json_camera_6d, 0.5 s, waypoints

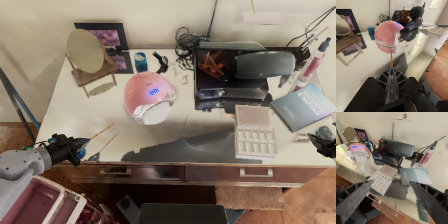R 434 51 696, -26 -31 91, 93 -34 15, 82. L -288 107 897, 60 -26 76, 73 58 -38, 3. Camera 860, -4 -53 -84
{"right": {"position": [0.434, 0.051, 0.696], "rotation": [-0.264, -0.887, -0.379, 0.929, -0.340, 0.147], "gripper": 0.082}, "left": {"position": [-0.288, 0.107, 0.897], "rotation": [0.339, -0.775, -0.533, 0.725, 0.576, -0.377], "gripper": 0.003}}

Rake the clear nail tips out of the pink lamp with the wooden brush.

{"right": {"position": [0.434, 0.051, 0.696], "rotation": [-0.264, -0.887, -0.379, 0.929, -0.340, 0.147], "gripper": 0.082}, "left": {"position": [-0.224, 0.098, 0.899], "rotation": [0.218, -0.830, -0.514, 0.880, 0.395, -0.264], "gripper": 0.000}}
